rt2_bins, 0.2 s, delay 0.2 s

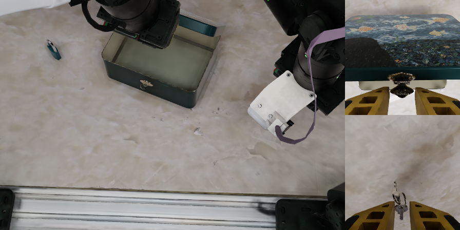R 184 -240 103, 14 -15 -98, 71 70 -1, 12. L 245 -4 164, 32 -14 -94, -38 -93 1, 23. Camera -104 -49 709, 37 1 -93, 4 -100 0

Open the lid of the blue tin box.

0 128 128 128 128 128 128 255 129 128 128 129 129 128 198
